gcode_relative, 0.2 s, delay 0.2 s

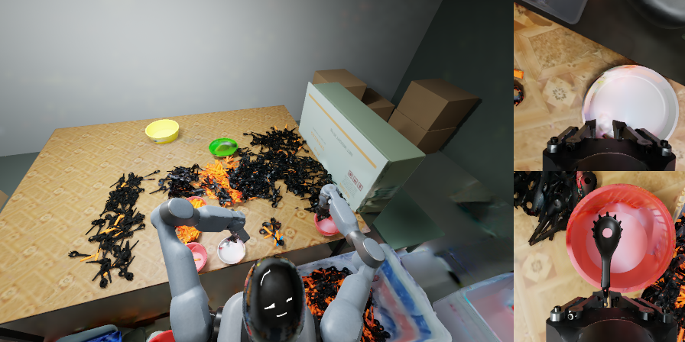R 644 -338 139, 6 -5 -100, -73 -69 -1, 8. L 479 156 105, 15 1 -99, -68 73 -9, 23. Camera -109 45 1310, 70 2 -71, 7 -100 3

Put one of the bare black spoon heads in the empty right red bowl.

T1 G91 G1 X4.1 Y-15.8 Z-21.7 A-0.1 B0.0 C-0.4 S0.0
T2 G91 G1 X8.6 Y-27.0 Z-1.2 A0.7 B-0.8 C-5.3 S23.8
